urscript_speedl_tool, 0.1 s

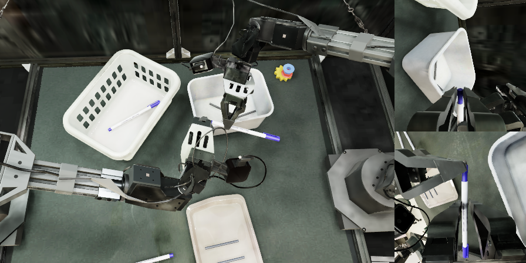R 74 643 297, -24 82 -53, 24 58 78, 7. L 23 645 301, 27 48 83, 13 -88 47, 7. Camera 796, 1 92 40, 100 -1 0

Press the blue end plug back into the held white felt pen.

speedl(in_tool([0.000, 0.000, 0.000, 0.00, 0.00, 0.00]), a=5) # right
rq_move(255) # right
speedl(in_tool([-0.053, -0.003, -0.002, 0.00, 0.00, 0.00]), a=5) # left
rq_move(255) # left
